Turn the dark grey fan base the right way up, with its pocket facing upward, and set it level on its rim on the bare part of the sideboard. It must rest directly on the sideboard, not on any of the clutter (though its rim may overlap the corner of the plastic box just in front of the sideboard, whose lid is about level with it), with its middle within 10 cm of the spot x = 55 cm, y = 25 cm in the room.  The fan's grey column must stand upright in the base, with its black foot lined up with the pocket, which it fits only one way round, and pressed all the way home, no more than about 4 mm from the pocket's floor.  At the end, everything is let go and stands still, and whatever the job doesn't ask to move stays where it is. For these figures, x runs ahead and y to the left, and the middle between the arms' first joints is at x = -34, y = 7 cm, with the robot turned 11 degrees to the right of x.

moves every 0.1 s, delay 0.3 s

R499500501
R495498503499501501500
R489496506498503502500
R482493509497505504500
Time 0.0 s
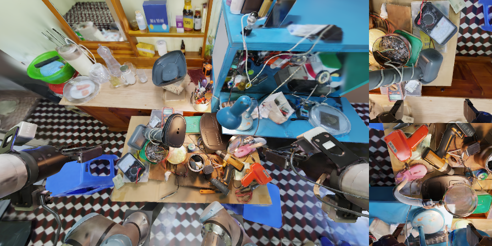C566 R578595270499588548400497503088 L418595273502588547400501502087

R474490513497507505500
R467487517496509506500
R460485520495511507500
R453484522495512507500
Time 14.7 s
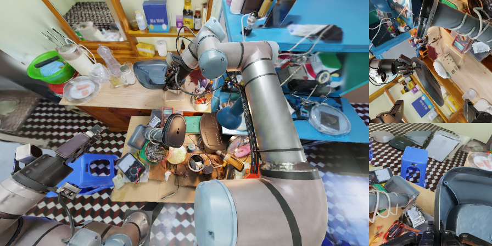C566 R473607349434574491466481592008 L431584285537533587437578497087

R504485481498495507492 L505496505506500490500
R504484480498495508492 L505496505506501489500
R504484479498495508492 L506495505506501489500
R503486482499496507492 L505496504505501491500
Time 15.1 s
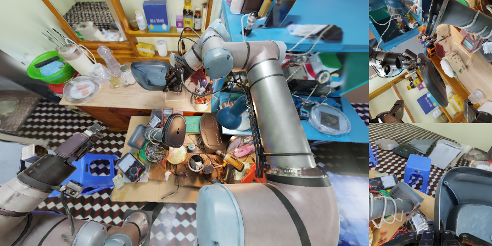C566 R473604344430570487464481591008 L432582286540526588444583501087

R503486482498496507492 L505496504505501491500
R503485482498495507492 L505496504505501491500
R504485480498495507492 L505496505506502490500
R504484479498495507492 L506495505506502489500
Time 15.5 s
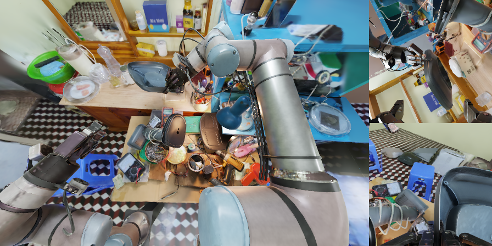C566 R474602339426565483461480590008 L433581287542518589451587505087

R504483479498495508492 L506495505506502489500
R503485483499496506492 L505496504505502491500
R503485483499496507492 L505496504505502491500
R504485482499496507492 L505496504505503491500
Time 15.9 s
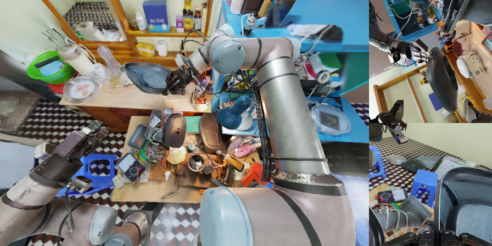C566 R475599335424561478459480589008 L434580288545510589458590510087

R504484481499496507492 L506495505506503490500
R504483480498495508492 L506495505506503490500
R504483479498495508492 L506494505507504490500
R504483479498495508492 L507494505507504489500
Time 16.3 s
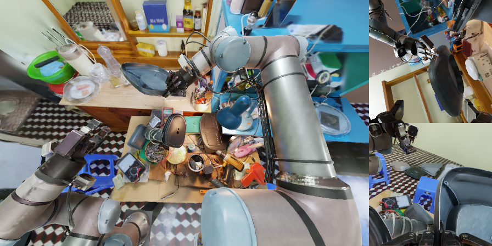C566 R475597330421556474456480588008 L436579289547503588466593515087

R504483478498495508492 L507494506507505489500
R504484478498495508492 L507493506507505489500
R504484478498495508492 L507492506507505489500
R504484479498495508492 L507493506507505490500
